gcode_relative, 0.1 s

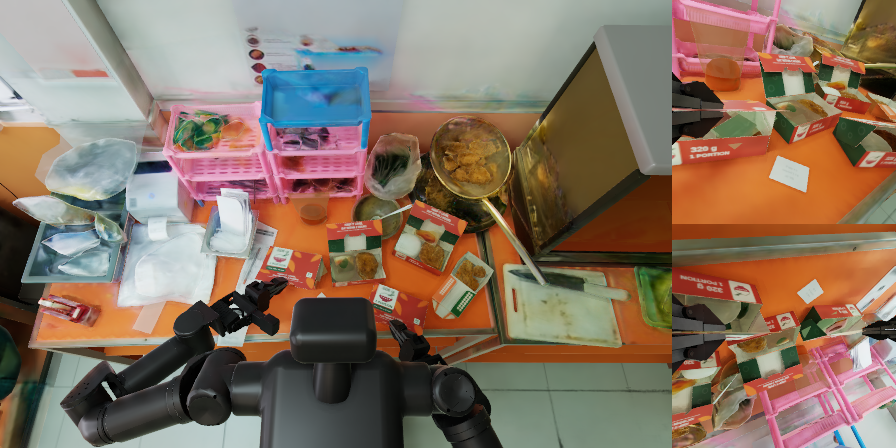R 184 -179 121, 79 43 -43, 55 -20 81, 3. L 311 160 119, 60 -63 -50, -56 11 -82, 2. Camera -33 -9 1300, 42 0 -91, 1 -100 0

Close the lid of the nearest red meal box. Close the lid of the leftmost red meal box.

T1 G91 G1 X-1.3 Y0.2 Z-3.6 A0.1 B-0.2 C0.4 S1.4
T2 G91 G1 X-1.8 Y0.3 Z-3.4 A0.0 B0.0 C0.0 S0.8
